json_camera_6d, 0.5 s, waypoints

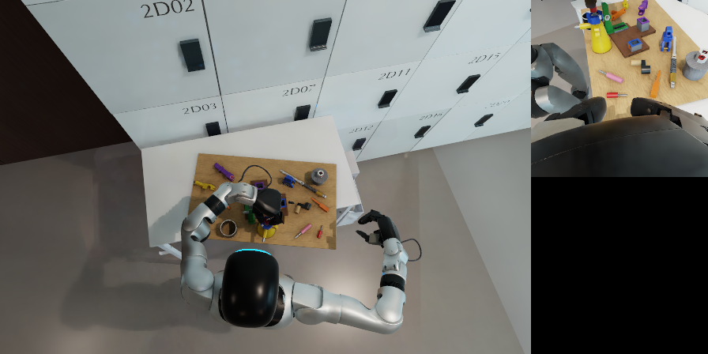R 304 162 1040, -80 0 60, 31 -85 42, 24, tips -27 70 135, -27 99 127, -55 42 57. L 4 147 1065, -12 75 65, 95 27 -14, 15, tips 25 70 127, 29 94 125, 56 43 50. Camera 1181, 1 -36 -93
{"right": {"position": [0.304, 0.162, 1.040], "rotation": [-0.514, -0.520, -0.683, 0.309, -0.854, 0.417], "gripper": 0.024, "thumb": [-0.027, 0.070, 0.135], "index": [-0.027, 0.099, 0.127], "middle": [-0.055, 0.042, 0.057]}, "left": {"position": [0.004, 0.147, 1.065], "rotation": [0.275, -0.602, 0.750, 0.954, 0.267, -0.137], "gripper": 0.015, "thumb": [0.025, 0.070, 0.127], "index": [0.029, 0.094, 0.125], "middle": [0.056, 0.043, 0.050]}}

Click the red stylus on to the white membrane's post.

{"right": {"position": [0.303, 0.162, 1.040], "rotation": [-0.511, -0.522, -0.683, 0.311, -0.853, 0.419], "gripper": 0.030, "thumb": [-0.027, 0.070, 0.135], "index": [-0.027, 0.099, 0.127], "middle": [-0.055, 0.042, 0.057]}, "left": {"position": [0.004, 0.149, 1.071], "rotation": [0.275, -0.603, 0.749, 0.954, 0.269, -0.133], "gripper": 0.000, "thumb": [0.025, 0.070, 0.127], "index": [0.030, 0.095, 0.125], "middle": [0.056, 0.043, 0.050]}}
